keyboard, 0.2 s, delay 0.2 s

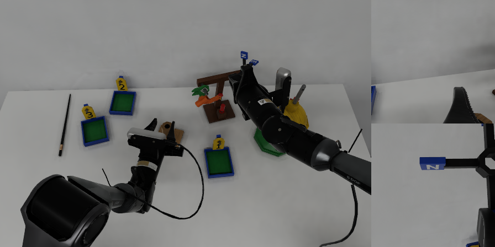R 122 539 455, -29 33 90, 16 94 -29, 5. L -60 651 389, 23 13 96, 97 0 -24, 44. Camera 782, 0 86 52, 100 0 0

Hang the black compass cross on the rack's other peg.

R> f19 w6 i1 e11 j5 x5
